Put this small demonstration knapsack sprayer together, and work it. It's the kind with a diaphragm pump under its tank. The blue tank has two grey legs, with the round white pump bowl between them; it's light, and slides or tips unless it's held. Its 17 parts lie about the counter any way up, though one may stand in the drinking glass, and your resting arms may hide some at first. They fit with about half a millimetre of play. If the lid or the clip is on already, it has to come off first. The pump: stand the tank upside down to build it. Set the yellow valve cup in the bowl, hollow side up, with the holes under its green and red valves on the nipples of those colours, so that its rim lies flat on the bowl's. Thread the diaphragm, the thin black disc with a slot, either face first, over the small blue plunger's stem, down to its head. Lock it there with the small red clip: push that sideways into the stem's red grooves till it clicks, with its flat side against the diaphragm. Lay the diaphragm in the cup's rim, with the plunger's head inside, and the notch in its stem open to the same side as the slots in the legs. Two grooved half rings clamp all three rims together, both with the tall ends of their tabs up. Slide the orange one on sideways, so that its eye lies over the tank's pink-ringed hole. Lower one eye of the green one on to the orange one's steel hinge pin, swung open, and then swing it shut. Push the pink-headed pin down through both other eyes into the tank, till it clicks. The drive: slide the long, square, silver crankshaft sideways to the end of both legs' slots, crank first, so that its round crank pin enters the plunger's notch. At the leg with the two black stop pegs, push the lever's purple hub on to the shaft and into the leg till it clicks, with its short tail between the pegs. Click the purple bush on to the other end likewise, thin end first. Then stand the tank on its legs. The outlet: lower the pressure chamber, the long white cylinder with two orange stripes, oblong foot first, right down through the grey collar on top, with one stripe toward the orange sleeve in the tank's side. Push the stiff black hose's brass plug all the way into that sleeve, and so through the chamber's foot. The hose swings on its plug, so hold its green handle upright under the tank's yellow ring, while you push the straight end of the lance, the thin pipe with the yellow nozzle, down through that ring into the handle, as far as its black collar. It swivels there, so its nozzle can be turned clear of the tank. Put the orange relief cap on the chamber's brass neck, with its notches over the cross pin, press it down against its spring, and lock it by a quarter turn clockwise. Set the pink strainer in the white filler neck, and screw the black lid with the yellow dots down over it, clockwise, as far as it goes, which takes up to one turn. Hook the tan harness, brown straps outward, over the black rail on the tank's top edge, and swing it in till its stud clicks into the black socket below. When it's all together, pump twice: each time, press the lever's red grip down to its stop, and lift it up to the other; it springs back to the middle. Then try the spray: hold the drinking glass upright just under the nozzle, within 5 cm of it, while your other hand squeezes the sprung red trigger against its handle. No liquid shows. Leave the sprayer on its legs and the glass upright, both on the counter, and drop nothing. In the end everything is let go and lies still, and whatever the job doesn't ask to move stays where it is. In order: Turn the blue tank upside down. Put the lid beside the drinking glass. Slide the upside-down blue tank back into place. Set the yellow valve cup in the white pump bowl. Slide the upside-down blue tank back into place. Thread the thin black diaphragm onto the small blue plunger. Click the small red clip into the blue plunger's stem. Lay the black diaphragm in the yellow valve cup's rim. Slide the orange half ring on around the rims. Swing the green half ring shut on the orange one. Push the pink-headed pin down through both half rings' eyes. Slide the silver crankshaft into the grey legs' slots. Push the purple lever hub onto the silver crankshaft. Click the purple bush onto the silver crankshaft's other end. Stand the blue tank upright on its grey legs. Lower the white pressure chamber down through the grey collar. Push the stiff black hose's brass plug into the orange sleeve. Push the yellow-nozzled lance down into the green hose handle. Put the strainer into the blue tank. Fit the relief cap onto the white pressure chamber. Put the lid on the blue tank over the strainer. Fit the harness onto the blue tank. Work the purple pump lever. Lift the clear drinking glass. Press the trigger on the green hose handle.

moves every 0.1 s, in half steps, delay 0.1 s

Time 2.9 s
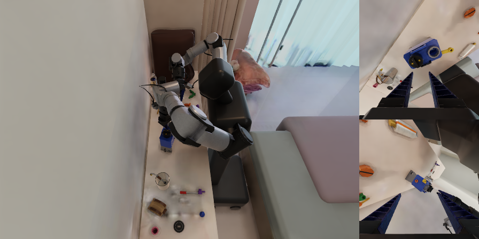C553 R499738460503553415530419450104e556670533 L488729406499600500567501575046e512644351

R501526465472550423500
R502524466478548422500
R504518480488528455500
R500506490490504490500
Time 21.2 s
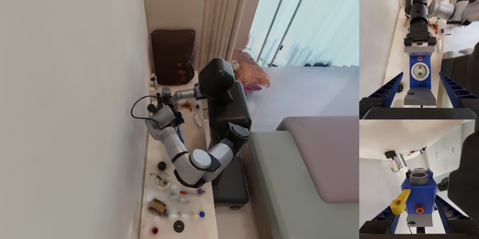C553 R494742414523501403594473522076e540746501 L491723405511584553594474522103e517660315

R502494500
hold
hold
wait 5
L502514511502498500488
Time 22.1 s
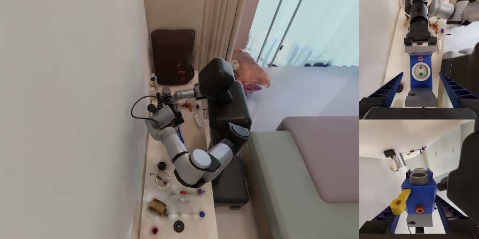C553 R494741414523501403594474522076e540746501 L491723405511584553594474522103e517660315

L504530523502498502488
L509546526500500500492
L509550528
L509550528
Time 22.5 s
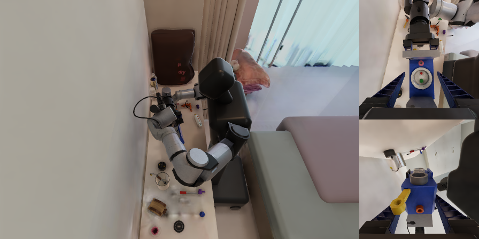C553 R494741414523501403594474522076e540746501 L491730410509584554594475523091e514661317

L511548529
L509534518
L507518507
L502506502
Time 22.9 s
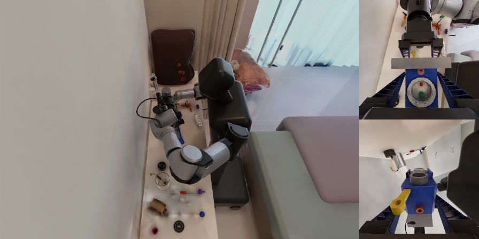C553 R494741414523501403594474522076e540746501 L492737414510584554594474522091e511663320

hold
L502502500500500500460
L500502500500500500460
L500502498500500500460
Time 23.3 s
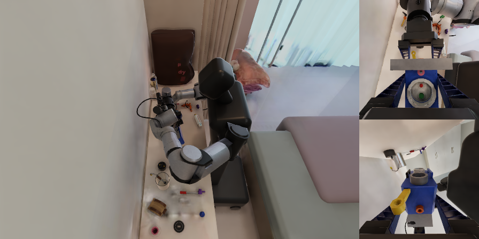C553 R494741414523501403594474522076e540746501 L493737414510584554594474522076e511663320

L500502498500500500460
L500502498500500500460
L500502498500500500460
hold
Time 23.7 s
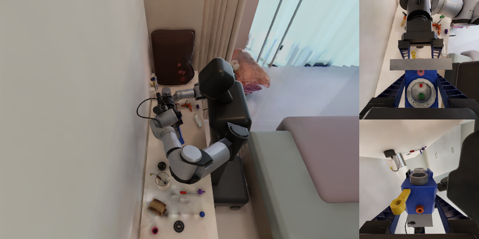C553 R494741414523501403594474522076e540746500 L493737414510583554594474522076e511663320

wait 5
R500500500498500500528
R500500500498500500528
R500504500500500500524
R498510500504502501506 L499492506
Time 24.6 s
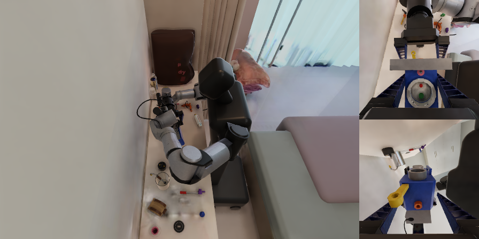C553 R494740414524499403594475523102e540746500 L493738413510584553594474522076e511663320

R498510500 L499492506
R496508501 L499494504
R496510501 L500498502
R489510535
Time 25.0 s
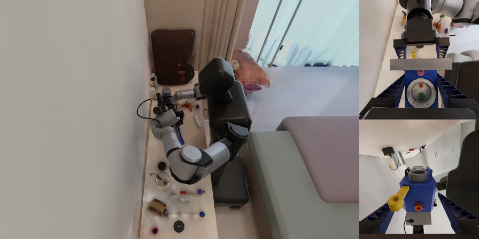C553 R494740414523499403594475523103e540746501 L493737414510584554594474522076e511663320

R481510570
R473510586
R476510583
R484510550 L495534526497514518490
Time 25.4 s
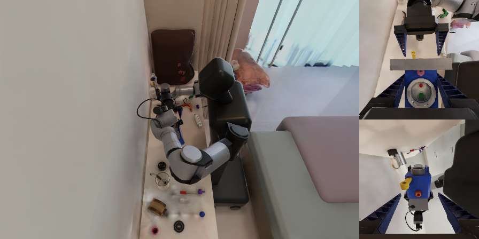C553 R491740429524499403594475523103e539743505 L493737414510584554594474522076e510663322

R491510515 L491570549496526534490
R498508500e497488514 L502584553494530531490
R498508500e497486516 L500580543495526527490
R498512502 L501568525497516516490
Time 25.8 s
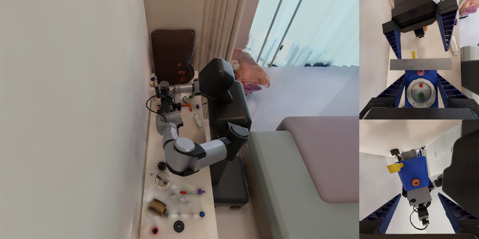C553 R490740431523499403594475523103e538740507 L490752424499586551600498505076e505665330

R498510500 L505560507499506504490
R498510502 L502536498
R498508502 L503514496
R498508502
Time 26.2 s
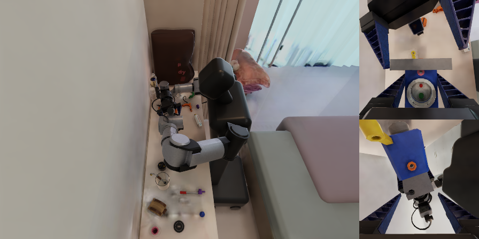C553 R490740431523499403594475523103e538740508 L491759425499586551600500502076e502667334

R498510500
R498510500
R498510500
R498508500
R498508500
R500506502
R500506502
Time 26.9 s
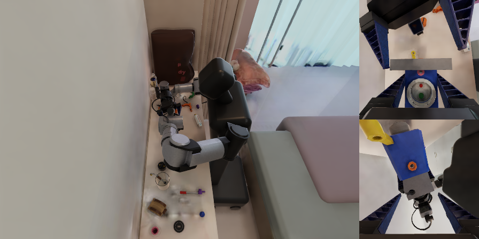C553 R490740431523499403594475522103e538740508 L491759425499586551600500502076e502667334

R498506502
R498506500
R500506500
R500506500
R500506502
R498506502
R498506502
R498506502
R500506500 L500508500
R500506500 L500518500
R500504500 L502520500
R500504500 L500516500
R500504500 L498508500
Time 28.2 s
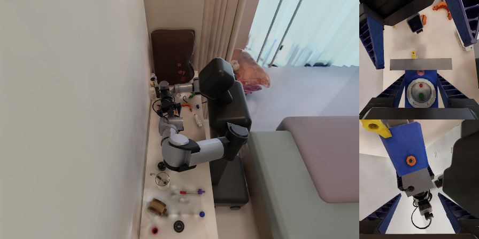C553 R490741431523500403594475522103e538740508 L491763425499586551600500502076e501668335

hold
hold
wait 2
R488512553522518480500 L500502500498500500524
R476524605545534458500 L500502500498500500524
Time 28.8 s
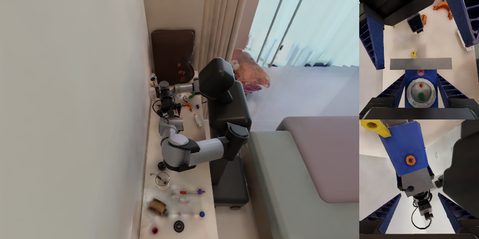C553 R489742435518505402593467516103e541736512 L491763425499586551600500502078e502668333

R473528631552542453493 L500468480498500500520
R476526626551542455493 L502432460
R478526626551542457493 L502414447485492501500
R476526624551542457500 L505420440471486501500
